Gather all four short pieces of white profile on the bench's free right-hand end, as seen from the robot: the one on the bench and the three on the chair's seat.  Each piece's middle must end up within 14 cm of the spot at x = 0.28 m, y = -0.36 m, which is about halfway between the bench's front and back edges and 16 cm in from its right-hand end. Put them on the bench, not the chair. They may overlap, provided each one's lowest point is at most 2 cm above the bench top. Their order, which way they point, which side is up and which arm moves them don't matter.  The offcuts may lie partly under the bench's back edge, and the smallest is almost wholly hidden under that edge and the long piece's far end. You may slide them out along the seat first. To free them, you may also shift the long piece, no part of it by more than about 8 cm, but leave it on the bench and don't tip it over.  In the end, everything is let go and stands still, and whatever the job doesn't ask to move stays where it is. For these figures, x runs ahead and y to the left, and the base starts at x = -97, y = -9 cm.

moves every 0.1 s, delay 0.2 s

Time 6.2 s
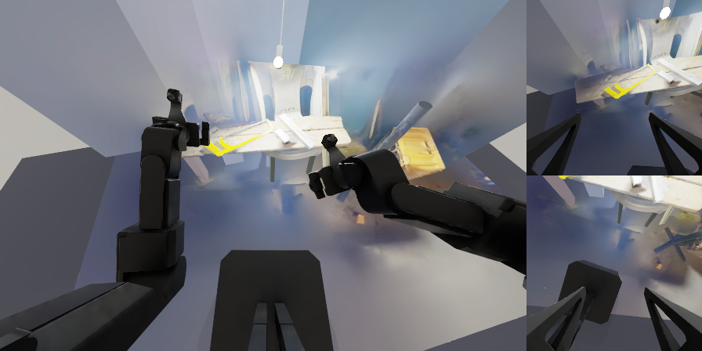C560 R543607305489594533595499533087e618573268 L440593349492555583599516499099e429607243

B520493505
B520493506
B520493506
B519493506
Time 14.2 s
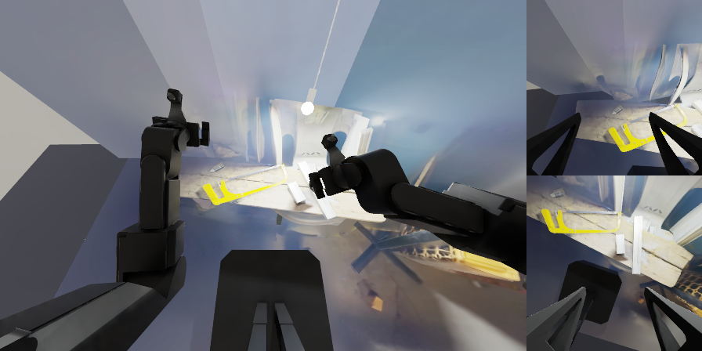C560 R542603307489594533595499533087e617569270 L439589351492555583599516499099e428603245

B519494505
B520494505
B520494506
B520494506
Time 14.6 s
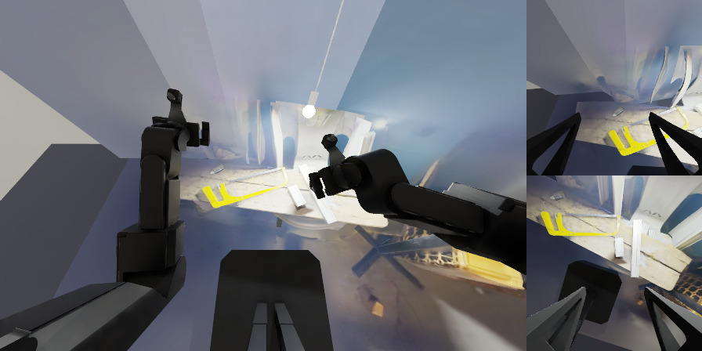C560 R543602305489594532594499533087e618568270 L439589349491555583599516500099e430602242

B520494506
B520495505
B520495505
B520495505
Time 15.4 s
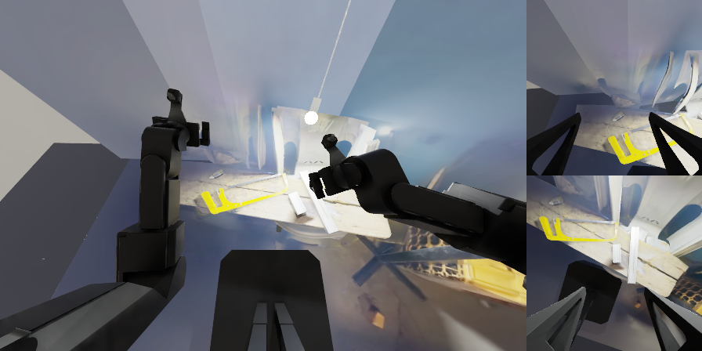C560 R545603306489594533595499533087e619569269 L441590350492555583599516499099e431603244

B520496505
B520496505
B520496505
B520495505
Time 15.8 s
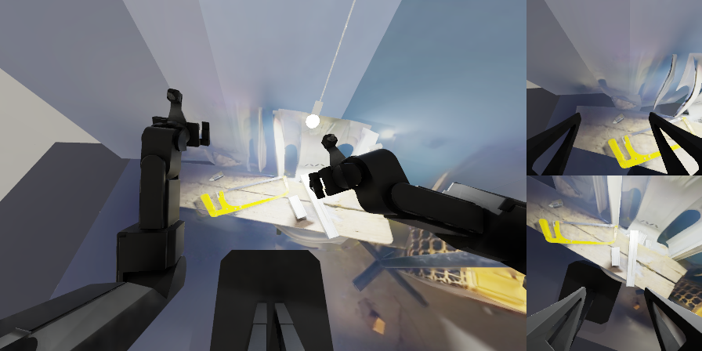C560 R539604306490594533595499531087e613570269 L436591352493555583599516498099e424604246

B520495506
B520495506
B520495506
B520495506
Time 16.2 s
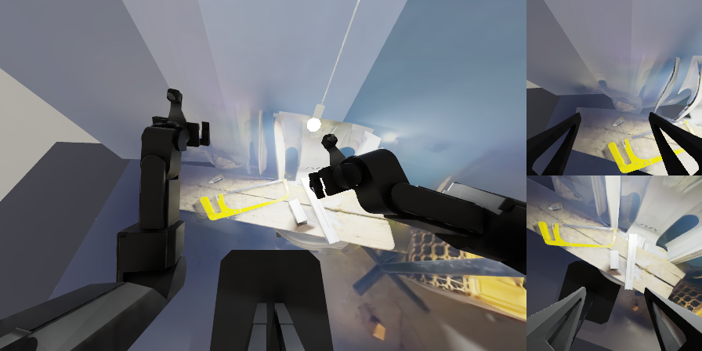C560 R544601306489594533595499532087e618567270 L441587351492555583599516499099e430601245

B520496505
B520496505
B515497504
B510498503
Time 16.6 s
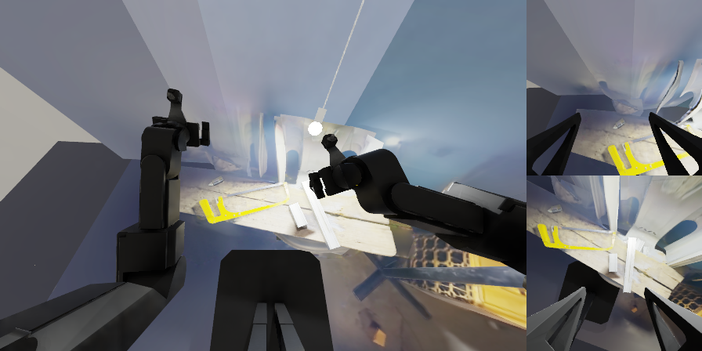C560 R543603305489594533594499533087e617569268 L439590349491555583599516500099e429603242

B506499501
hold
hold
hold
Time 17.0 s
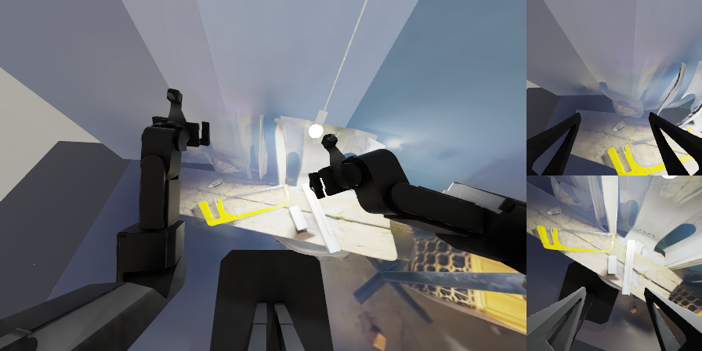C560 R544604304490594533595499532087e618570267 L441590348492555583599516499099e430604242

hold
R500507500e501507499 L500507500e500507500
R500514500e501514499 L500514500e500514500
R500520500e501520500 L500521500e500521500
R500526499e501526500 L500527500e500527500
R500531500e501531500 L500532500e500531500
R500535500e501535499 L500535500e500535500
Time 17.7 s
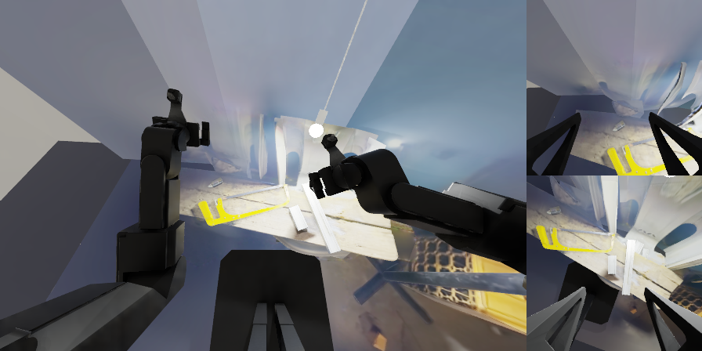C560 R541602304490594533595499532087e615569267 L438589349492555583599516499099e427602243

R501538499e501538500 L501539499e500539500
R501542498e501541501 L500544498e500542501
R502541499e501543503 L500547497e499546501
R502541499e501546505 L500549495497499500500e499550502
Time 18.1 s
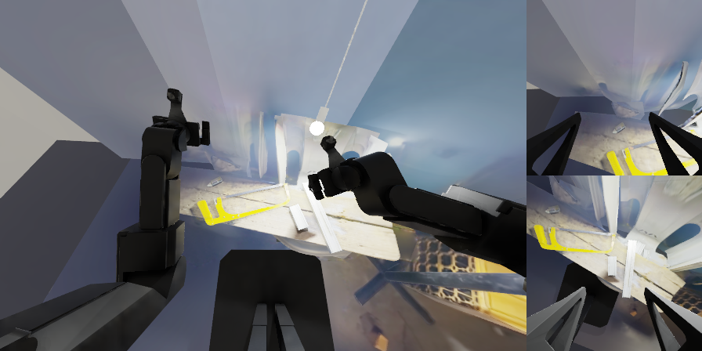C561 R540601305489593534594499534087e615567268 L437586350491553584599516500099e427600242

R501541499e501548507 L500550495496499500500e499554503
R501541499e501550510 L501549495497500499500e498557505
R500541499e500552512 L501549496e497560506
R500541499e500555514 L500551494497500500500e495564507
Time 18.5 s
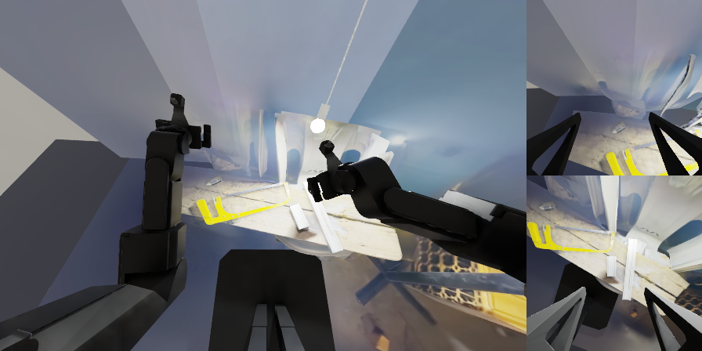C560 R541614304490594534594499533087e615577264 L438598350492553584599516499099e428609241

R499534499e500551516 L501543495497500500500e495560510
R499527499e500546518 L501535495497499500500e494557512
R498528500e500550519 L501536496e494560513
R497526501e500547518 L501532497e494557513
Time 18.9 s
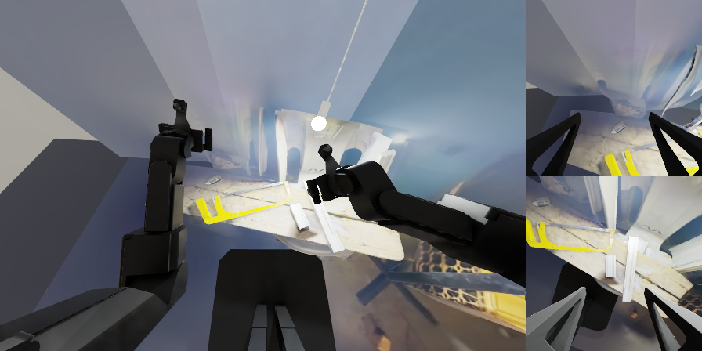C560 R545612301490594533595499532087e618573259 L441597347492554584599517498099e431604237

R497530501e500551519 L502536497e494561513
R497527501e500548519 L502533497e494558513
R498530500e501552519 L502537496e494562513
R498528500e501549519 L502534497e494559513
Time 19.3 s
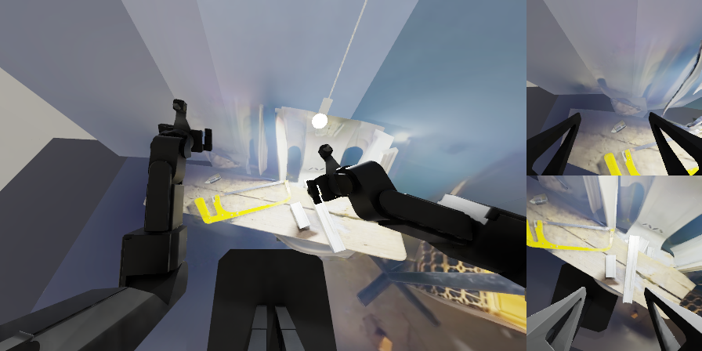C560 R547614303490594533594499533087e621574262 L443598348491554584599517500099e434606238

R498525499e501546519 L502531496e494556513
R498529500e501550519 L502535496e494560513
R497526500e501547518 L502532497e494557513
R498530500e501551518 L502536497e494561513
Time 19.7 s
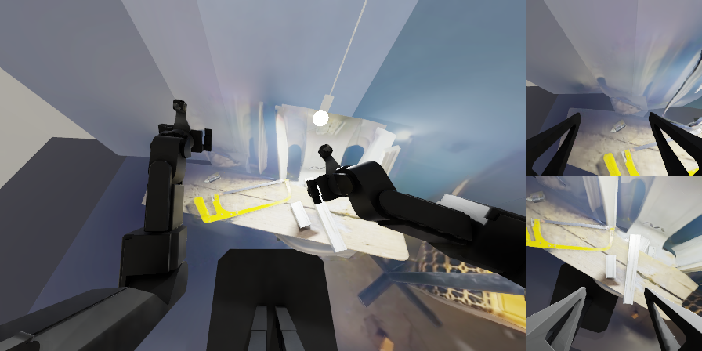C561 R544614302489594532594499534087e619574262 L439598346489554583599517502099e432606235

R497527501e501548518 L502533497e494558513
R498530500e501551519 L502537496e494562513
R498528500e501549519 L502534497e494559513
R498525499e501546519 L502532496e494556513
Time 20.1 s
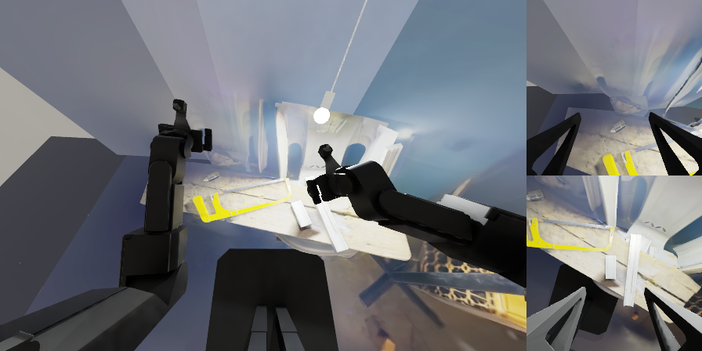C560 R547617306490594533594499533087e621578265 L442602351491554584599517500099e434609241

R498529499e501550519 L502535496e494560513
R498526500e501547518 L502532497e494557513
R498530500e501551519 L502537496e494561513
R497527500e501548519 L502533497e494558513
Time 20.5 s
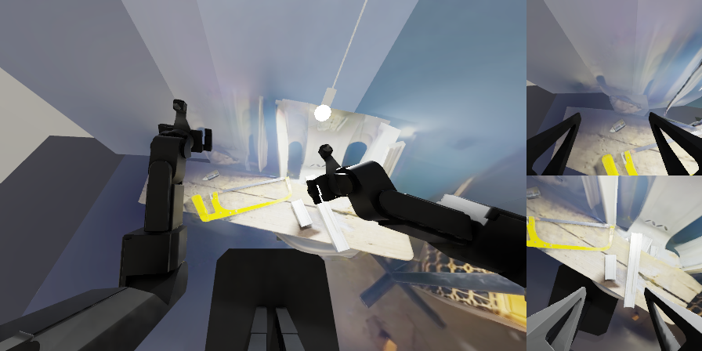C560 R544613302490594533595499532087e617574261 L439598348491554584599517499099e430605238

R498531500e501552519 L502537496e494562513
R497528500e501549519 L502534497e494559513
R498525499e501545519 L502532496e494556513
R498529499e501550519 L502535496e494560513
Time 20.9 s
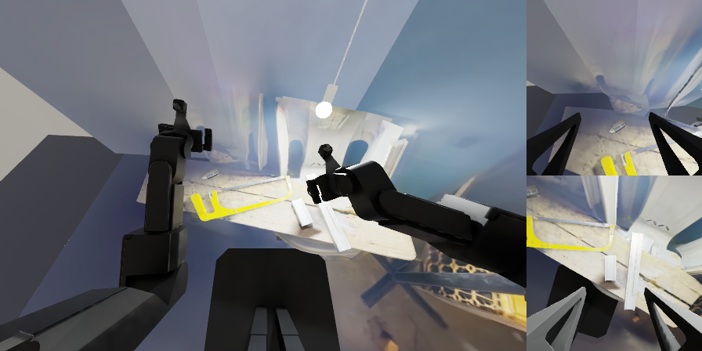C560 R544615303490594533595499532087e617576261 L439600349491554584599517499099e430608239

R497526500e501547518 L502532497e494557513
R498530500e501551518 L502536497e494561513
R497527500e501548518 L502533497e494558513
R498530500e501552519 L502537496e494562513
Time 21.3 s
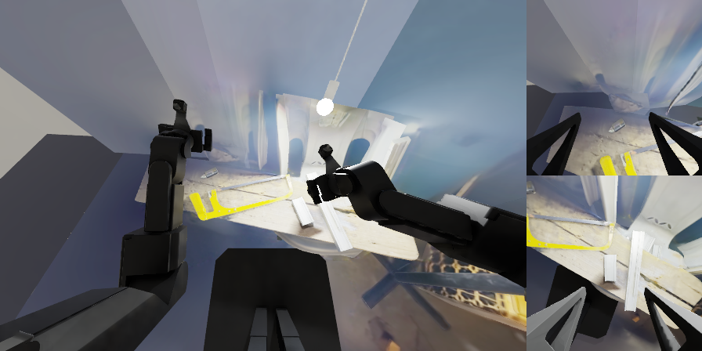C560 R544613302490594533594499533087e618573262 L439597348491554584599517500099e431605237

R497528500e501549519 L502534497e494559513
R498525499e501545519 L502531496e494556513
R498529500e501550519 L502535496e494560513
R498526501e501547518 L502532497e494557513
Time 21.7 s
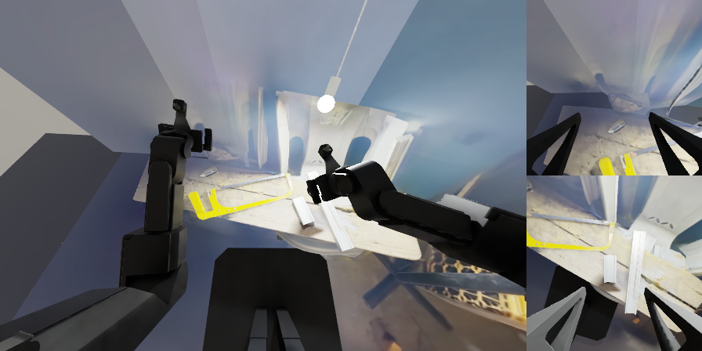C561 R549612302490594533594499533087e623573261 L444597347490554583599517500099e436604237

R498530499e501551518 L502536497e494561513
R497527500e501548519 L502533497e494558513
R498531500e501551519 L502537496e494562513
R497528500e501549519 L502534497e494559513
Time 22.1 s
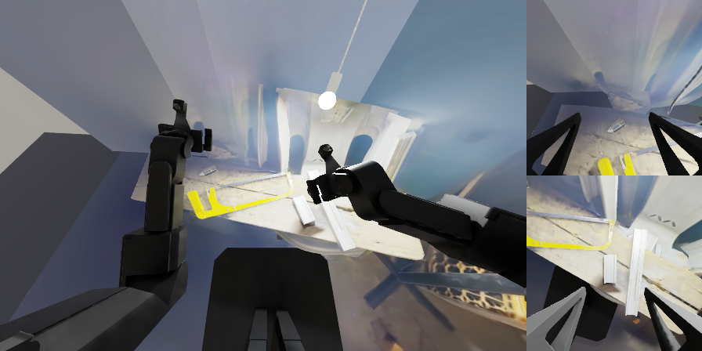C560 R543614302490594533595499532087e617575260 L439599348492554584599517499099e430606238

R498525499e501545519 L502532496e494556513
R498529499e501550519 L502535496e494560513
R497526501e501547518 L502532497e494557513
R498530500e501551519 L502536497e494561513
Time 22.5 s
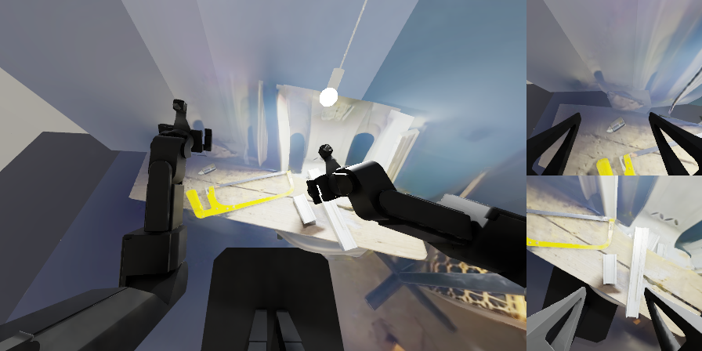C560 R542615299490594533595499532087e616575258 L438600345491554584599517499099e429607235

R497527500e501548518 L502533497e494558513
R498530500e501551519 L502537496e494562513
R498528500e501548519 L502534497e494559513
R498525499e501545519 L502532496e494556513
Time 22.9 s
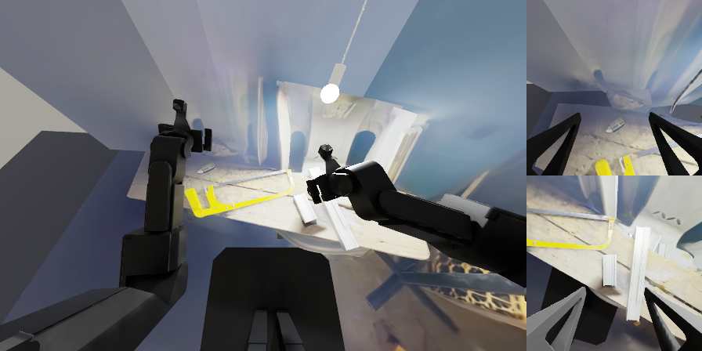C560 R543613307490594533594499533087e617574266 L438598352491554584599517500099e430605242

R498529499e501550519 L502535496e494560513
R498526501e501547518 L502532497e494557513
R498530500e501551518 L502536497e494561513
R497527500e501548519 L502533497e494558513
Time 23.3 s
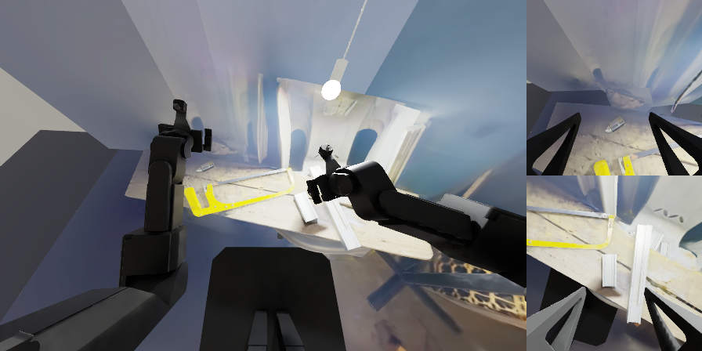C560 R545612304490594533595499532087e618572263 L440596350491554584599517500099e431604240

R498530500e501551519 L502537496e494562513
R497527500e501549519 L502534497e494559513
R498525499e501545519 L502532496e494556513
R497529500e501550519 L502535496e494560513
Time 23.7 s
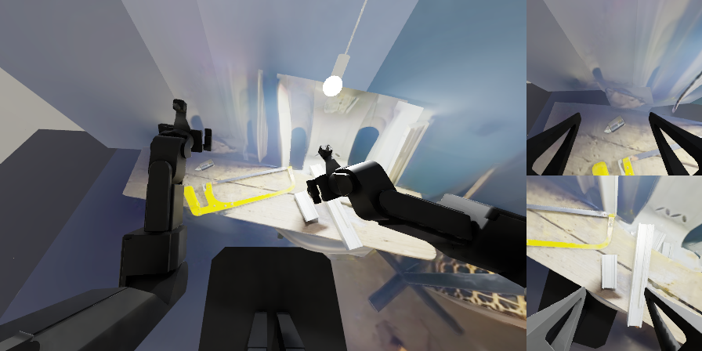C560 R545616305490594533594499533087e619577265 L440601350490554584599517500099e432608240

R497526500e501547518 L502532497e494557513
R498530500e501551518 L502536497e494561513
R497527500e501548518 L502533497e494558513
R498530500e501552519 L502537496e494562513
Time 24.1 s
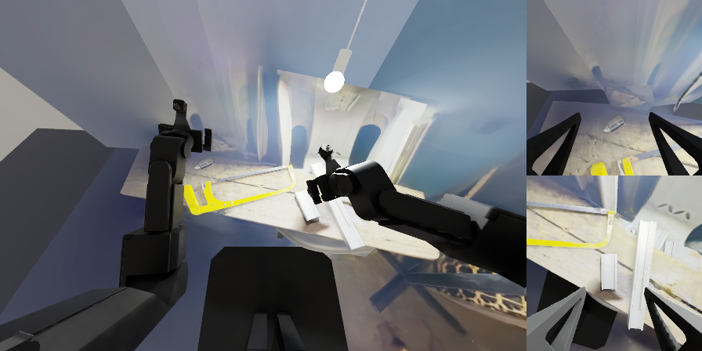C560 R542613298490594533594499533087e616574258 L437598344491554584599517500099e429605233

R498528500e501549519 L502534496e494559513
R498525499e501545519 L502532496e494556513
R498529499e501550519 L502535496e494560513
R498526500e501547518 L502532497e494557513
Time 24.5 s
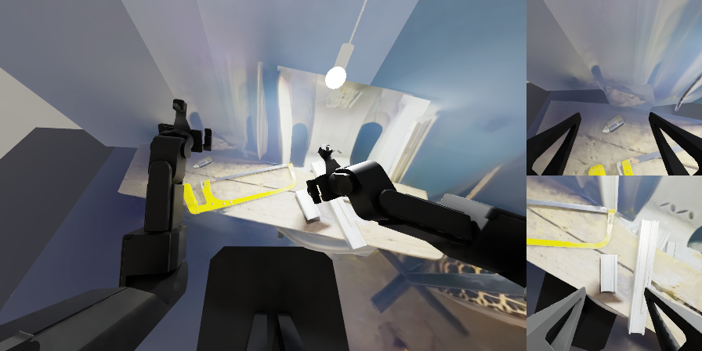C560 R542615297490594533595499532087e616576256 L438600344491554584599517499099e429607233

R498530500e501551518 L502537496e494561513
R497527500e501548519 L502533497e494558513
R498531500e501551519 L502537496e494562513
R497528500e501549519 L502534497e494559513
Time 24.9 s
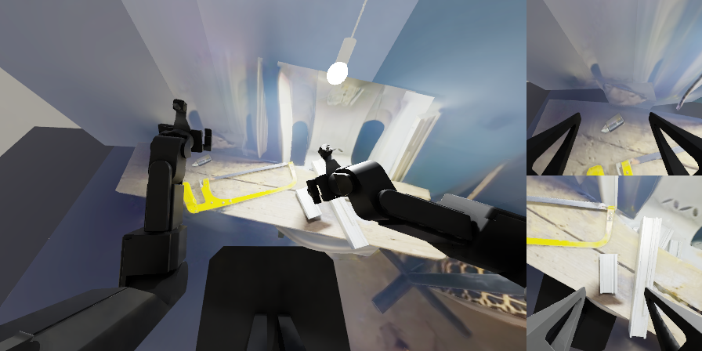C560 R545616303490594533595499532087e618576261 L440600349491554584599517500099e431608238

R498525499e501545519 L502532496e494556513
R498529499e501549519 L502535496e494560513
R497526500e501547518 L502532497e494557513
R498530500e501551518 L502536497e494561513
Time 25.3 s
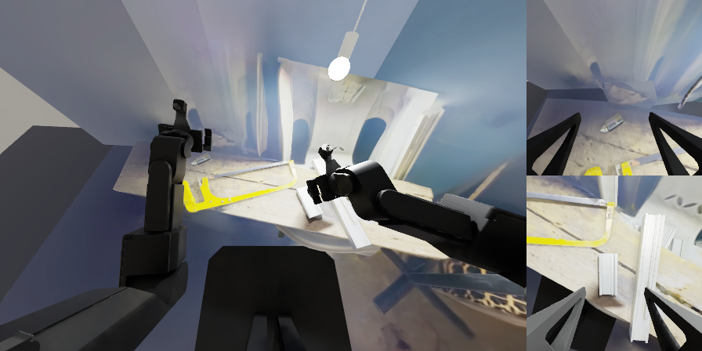C560 R543613303490594533595499532087e617574262 L438598349491554584599517499099e429605239

R497527500e501548518 L502533497e494558513
R498524499e501545519 L502531496e494556513
R497523500e501544519 L502529497e494554513
R497521501e501542518 L502527497e494552513
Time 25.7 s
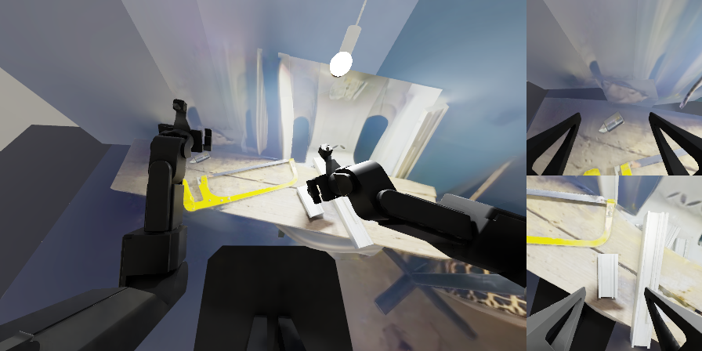C560 R541614307490594532595499532087e615574267 L436598353491554583599517500099e428606243

R497519502e501540518 L502525498e494550513
R497518502e501538517 L502523498e494549512
R497518502e501537516 L502522498e494547512
R497518502e501536515 L502520499e495545512
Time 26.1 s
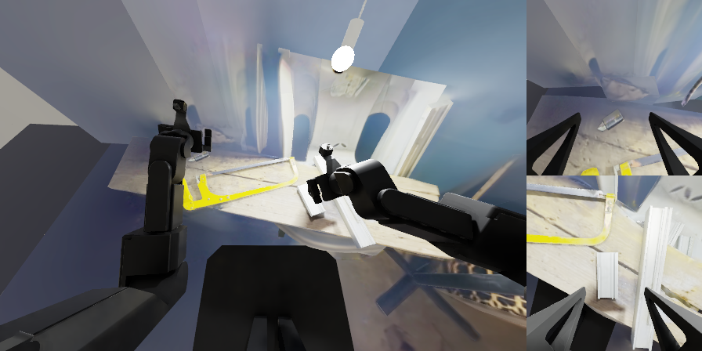C561 R545611303490594532595499532087e618573262 L440597348491556583599517499099e431604239

R498519502e501535514 L503520500e495543512
R497519501e501533513 L502519501e495541512
R498519500e501532512 L502518501e495539511
R498519501e501531511 L502518501e495537510
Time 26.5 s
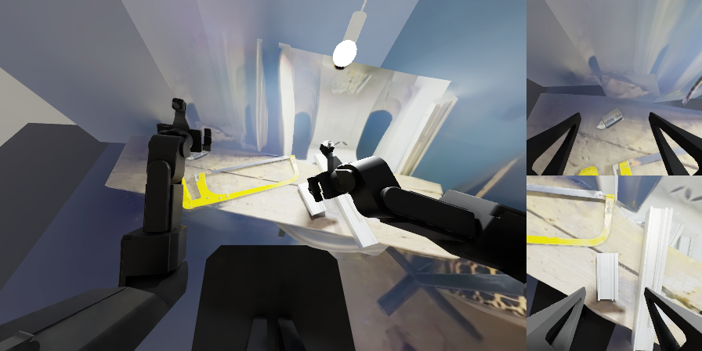C560 R545615301491594532596499529087e618578260 L442602348493556583599517497099e430610240

R498520500e501530510 L501518501e495535509
R498520500e500529509 L501519501e495534508
R498520500e500528508 L502519501e496532507
R498519500e501526507 L502517501e496529506
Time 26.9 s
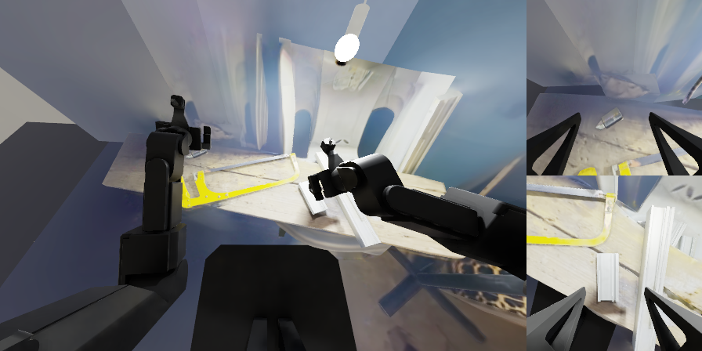C560 R543608302490594532595499532087e617572264 L439595347491556582599517500099e430605239

R498517501e500523506 L502516501e497527505
R498517501e501521504 L501515501e497524504
R499517501e501520502 L501516500e498522502
R499517499e501518501 L501516500e499519501
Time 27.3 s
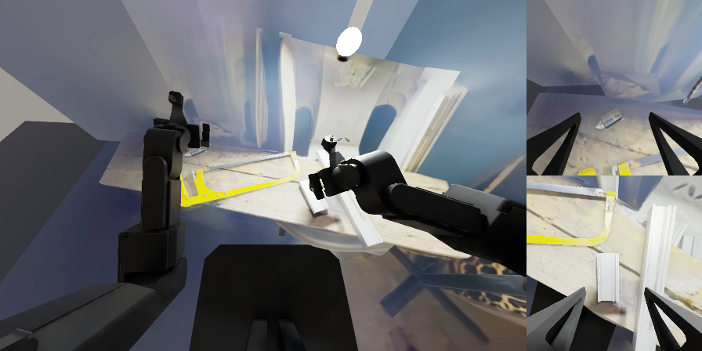C560 R544608303490594532595499532087e618574266 L440595347491556583599517500099e430607241

R499514500e500516501 L502513500e499516501
R498511500e500513501 L501511500e499513501
R499508500e500510501 L501507500e499510501
R499505500 L501505500
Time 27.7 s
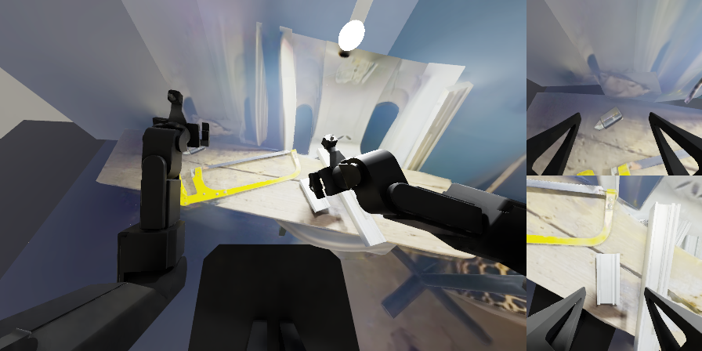C560 R546607299490594532595500532087e620573263 L442594344491556582599517500099e432606237

R500503499 L501503500
L501502499
L501502499
L501502499
L501502499
L501502499
L501502499
L501502499
hold
R496506498
R492509498499500501500
R490516496e493501509
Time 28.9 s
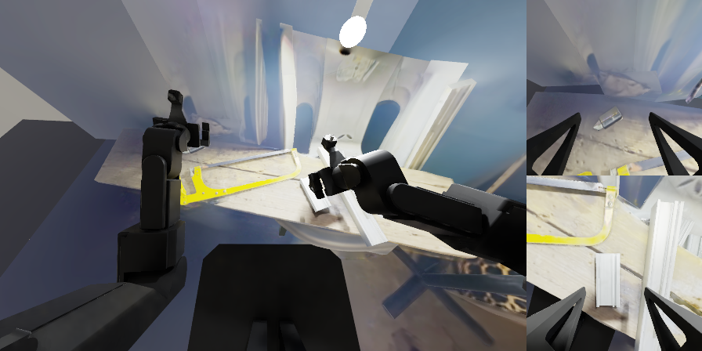C559 R540604305490594533595499531087e614570268 L437590350491556583599517499099e426603244

R490521497e492500512
R496521500
R498518503
R499520502
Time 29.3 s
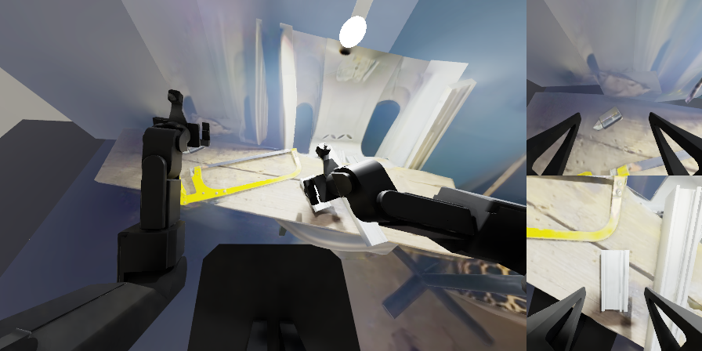C559 R537610303488594533595501532087e612571269 L437590350491555583599517499099e426603244

R499524498e497501503
R500520499e498498506
R502514502
R503506506
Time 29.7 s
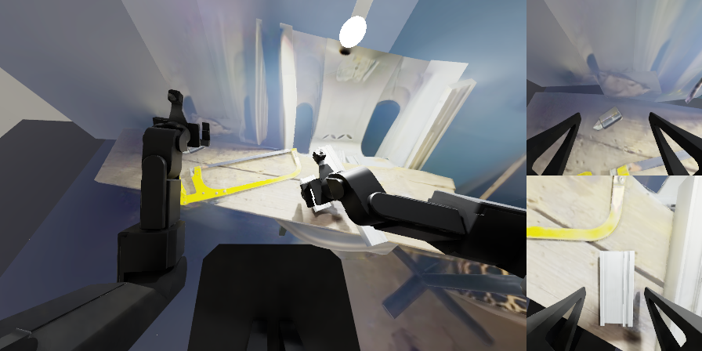C559 R536617302488594531595502533087e612571268 L437590350492555583599517499099e426603244

R503504504
R502502503500501499460
R502502503500501499460
R502502503500501499460
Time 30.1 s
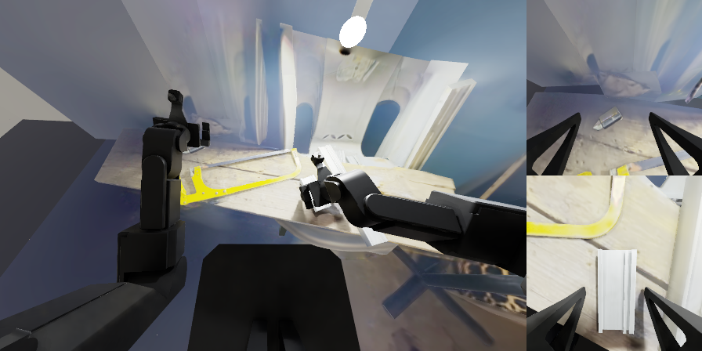C559 R536618303488594532595501532079e612571269 L437590350492555583599517499099e426603244

R502502503500501499460
R501502503500501499460
R501502502500500500460
R500502501500500500460
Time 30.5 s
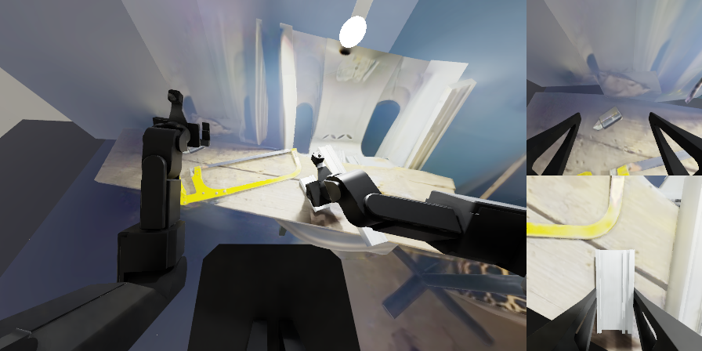C559 R537618304489594532595501531048e612571269 L437590350492555583599517499099e426603244

R501495500
R500487501
R498475501
R496465501502498502490e501476524
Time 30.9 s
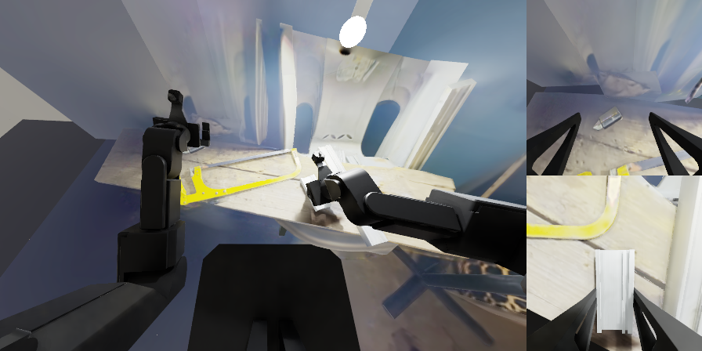C559 R538617304491595530595500530048e611569271 L437590350492555583599517499099e426603244

R495469500503498503490e501475524
R497477500503497501490
R500490496
R500496496
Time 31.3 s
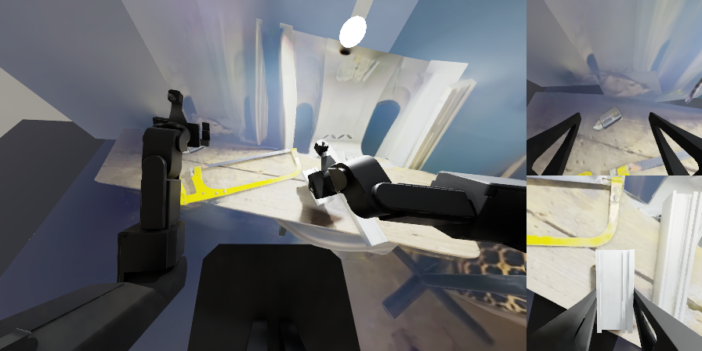C559 R536607305490594532595500530048e611563277 L437590350492555583599517499099e426603244

R500495499
R500496498
R500496499
R500496499
R501497499
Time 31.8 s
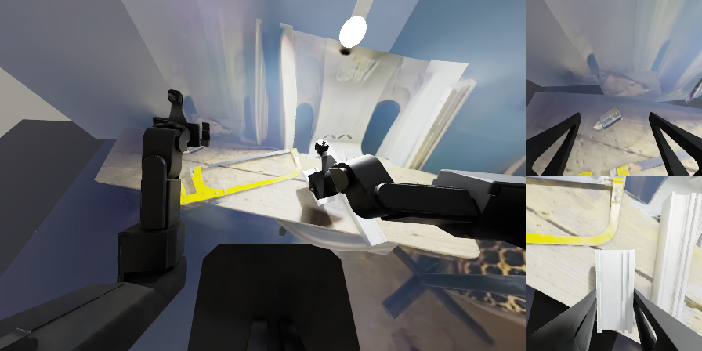C559 R536607304489594532595500531048e611562278 L437590350492555583599517499099e426603244

hold
hold
hold
hold
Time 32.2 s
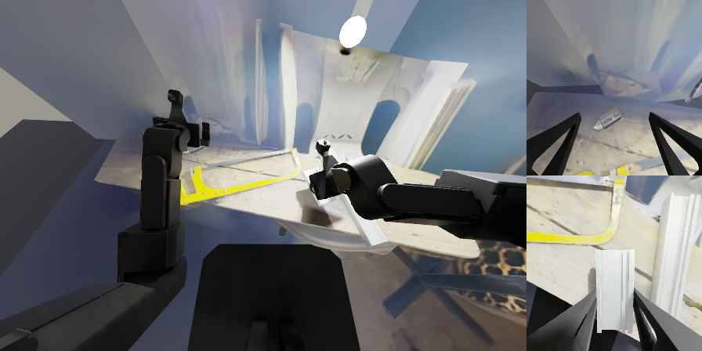C559 R536606304489594532595501531048e613561277 L437590350492555583599517499099e426603244

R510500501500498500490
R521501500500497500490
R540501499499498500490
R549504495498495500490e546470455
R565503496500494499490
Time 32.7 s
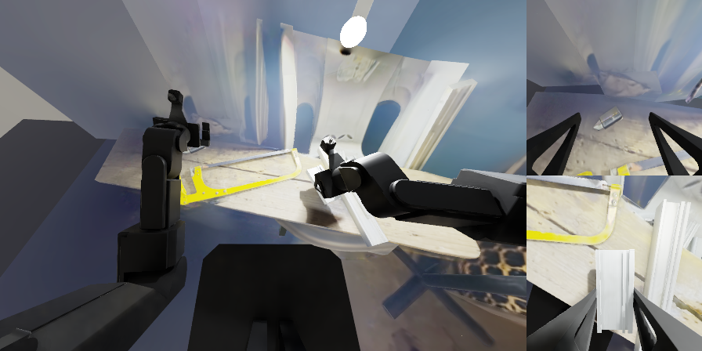C559 R543606304486594531593501538048e621555270 L437590350491555583599517499099e426603244

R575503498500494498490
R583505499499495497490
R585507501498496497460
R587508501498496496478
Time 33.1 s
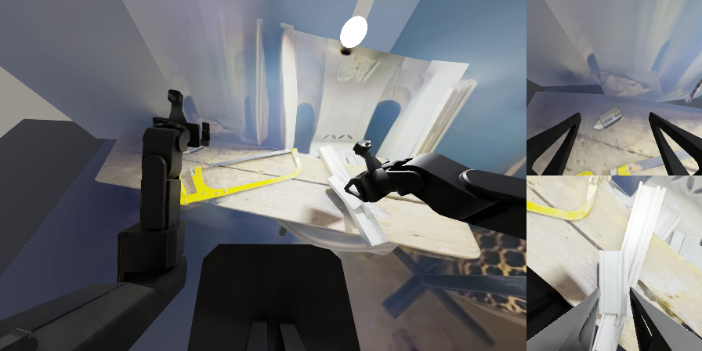C559 R563604302480593530586503550033e636539252 L437590350492555583599517499099e426603244

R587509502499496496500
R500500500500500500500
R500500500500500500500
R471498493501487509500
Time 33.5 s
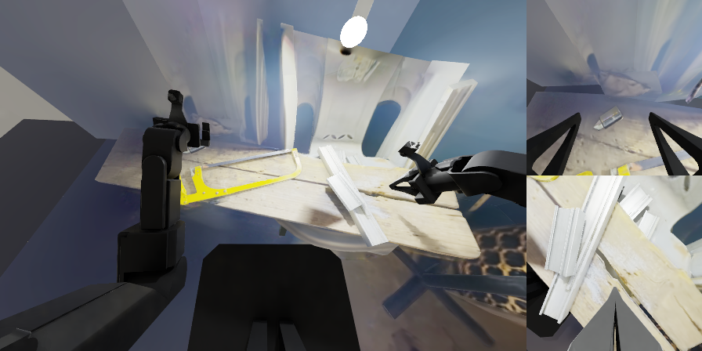C559 R597605302488595529586495551000e643519237 L437590350492555583599517499099e426603244

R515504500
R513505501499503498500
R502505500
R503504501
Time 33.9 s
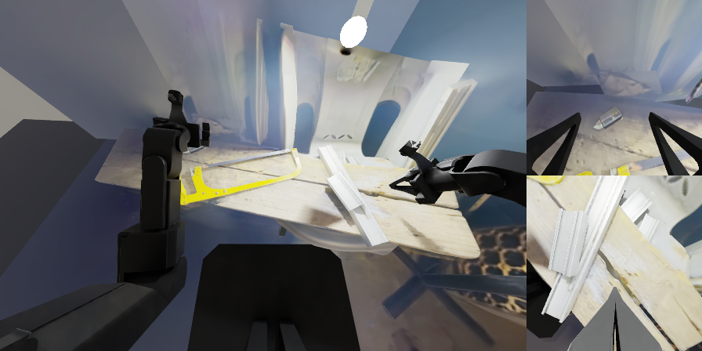C559 R587603301476593529578502562000e643519237 L437590350492555583599517499099e426603244

R496504500500503499514
R488503501500504497510
R465500496501505496533
R445497496504506496525
R431496491503504497540
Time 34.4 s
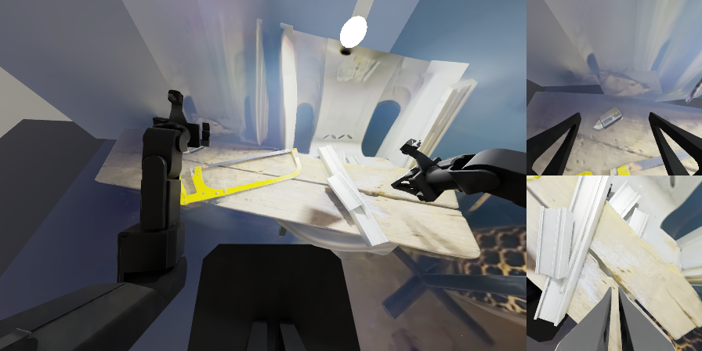C559 R590603303486594531584494554015e642521239 L437590350492555583599517499099e426603244

R431498488502505497530
R438500490502504499534
R447499492501502500520
R467499496501501499517
